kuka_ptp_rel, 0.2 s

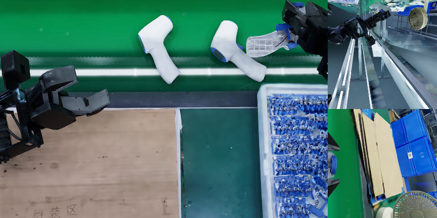R joints -15 -36 13 -92 -57 35 -8, 605 -288 125, 85 24 -47, 12 -95 -27, 43. L joints -10 27 -12 -77 110 68 -31, 418 87 207, 31 -89 33, -4 34 94, 106. Camera 145 -5 841, 33 -2 -94, -1 -100 1

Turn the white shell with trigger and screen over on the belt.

R: PTP_REL {A1 -2.67, A2 0.86, A3 0.52, A4 3.28, A5 0.13, A6 2.61, A7 -2.86}
R: GRIP(21.2)
L: PTP_REL {A1 -0.05, A2 -0.02, A3 0.02, A4 0.00, A5 -0.05, A6 0.00, A7 -0.03}
L: GRIP(106.6)
